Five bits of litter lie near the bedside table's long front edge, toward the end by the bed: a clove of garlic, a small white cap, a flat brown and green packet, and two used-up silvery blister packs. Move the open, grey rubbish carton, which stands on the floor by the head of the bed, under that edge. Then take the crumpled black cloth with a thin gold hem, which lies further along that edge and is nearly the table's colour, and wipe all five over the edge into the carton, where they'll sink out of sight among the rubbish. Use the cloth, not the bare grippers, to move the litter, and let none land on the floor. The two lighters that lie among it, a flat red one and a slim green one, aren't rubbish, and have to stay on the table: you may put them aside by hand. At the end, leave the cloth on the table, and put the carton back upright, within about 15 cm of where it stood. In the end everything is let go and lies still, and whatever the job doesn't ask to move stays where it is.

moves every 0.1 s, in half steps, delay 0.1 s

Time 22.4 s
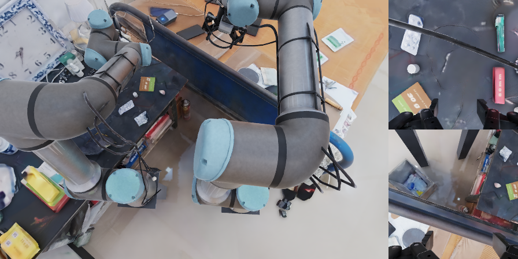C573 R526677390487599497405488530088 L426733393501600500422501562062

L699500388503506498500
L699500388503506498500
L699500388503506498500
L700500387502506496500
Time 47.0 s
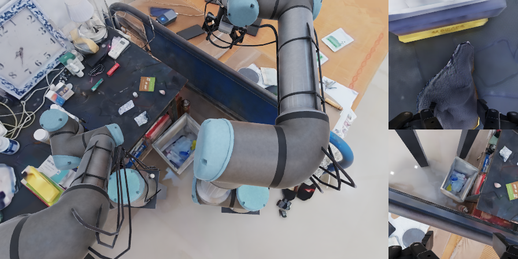C573 R526677390487599497405488530088 L390746309500600500430500571062

hold
hold
L501500502500500500460
L501500502500500500460
L501500502500500500460
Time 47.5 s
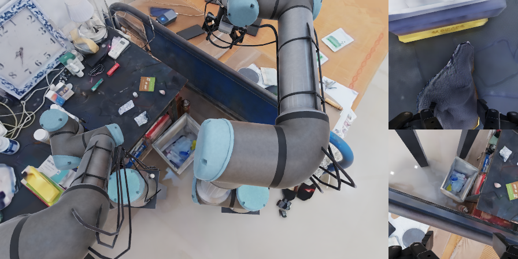C573 R526677390487599497405488530088 L390746309500600500430500571062

hold
L501502497499500498460
L501502495499500498462
L501498495499500498472
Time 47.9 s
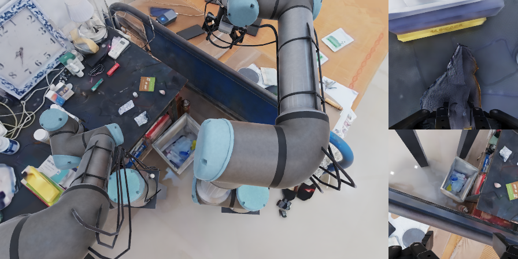C573 R526677390487599497405488530088 L390746310500600500430500571028

L502498496499500498472
L502500496500500500472
hold
hold
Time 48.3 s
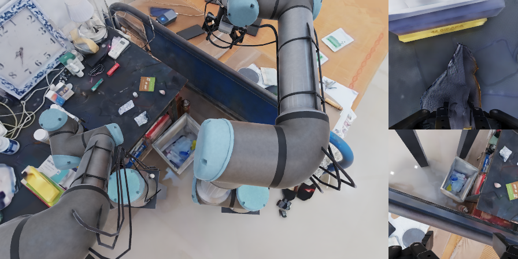C573 R526677390487599497405488530088 L390746310500600500430500571028

hold
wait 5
L500500507497512499490
L501500513497522499490
L504500530497546499490
